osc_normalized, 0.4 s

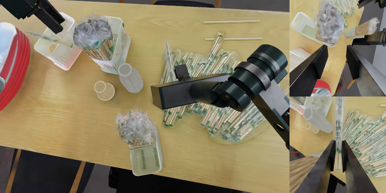R 447 6 193, 27 35 -90, 37 -90 -24, 10. L 547 304 302, -31 -44 -84, -81 -34 48, 33. Camera 277 -33 788, 22 18 -96, 15 -98 -15

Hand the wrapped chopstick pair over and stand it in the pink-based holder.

[-0.046, 0.265, 0.336, 0.050, -0.434, 0.439, 0.88, -0.146, -0.598, 0.367, 0.033, 0.423, 0.369, 0.16]
